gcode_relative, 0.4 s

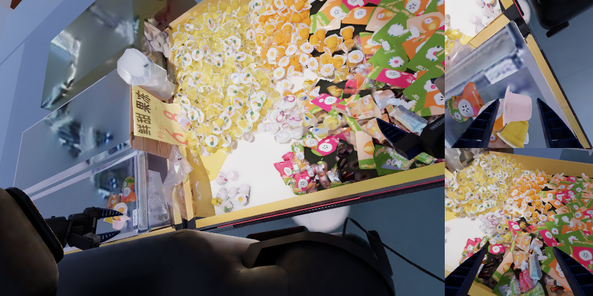R 243 -417 364, 77 30 -57, 36 -93 -1, 102. L 190 428 314, 10 -23 -97, -86 46 -20, 56. Camera 75 -272 853, 37 41 -84, -17 -86 -49

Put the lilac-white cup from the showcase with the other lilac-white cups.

T2 G91 G1 X-0.3 Y-0.5 Z-0.8 A0.0 B0.4 C0.2 S38.0
